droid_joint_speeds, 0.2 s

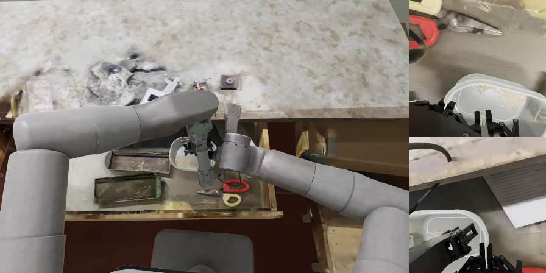R joints 62 29 -83 -102 139 9 -73, 409 -33 52, 29 15 -95, -11 -98 -19, 2. L joints -95 9 122 -73 -8 -13 -62, 431 23 37, -1 1 -100, -27 96 1, 10. Camera 134 -12 843, 40 2 -92, 5 -100 0

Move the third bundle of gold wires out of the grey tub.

[0.00, 0.00, 0.00, 0.00, -0.01, 0.00, 0.00, 1.00, -0.21, 0.07, -0.09, -0.13, -0.13, -0.01, -0.17, 0.93]
